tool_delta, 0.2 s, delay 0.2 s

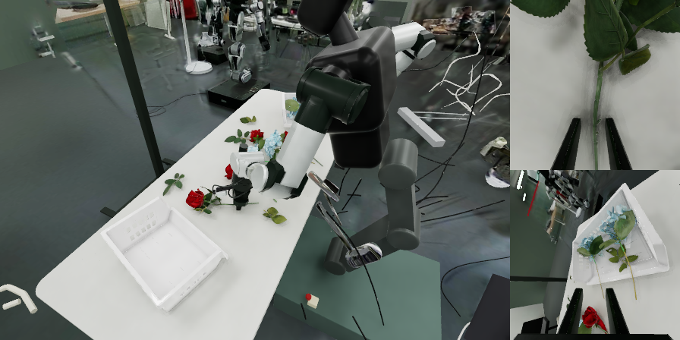R 430 665 1324, -43 52 74, 64 75 -15, 31. L -76 862 768, -17 98 -3, -15 0 99, 32. Camera 880, 0 66 75, 100 1 0

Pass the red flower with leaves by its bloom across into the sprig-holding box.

R500500500500500500501 L499501503500500500501
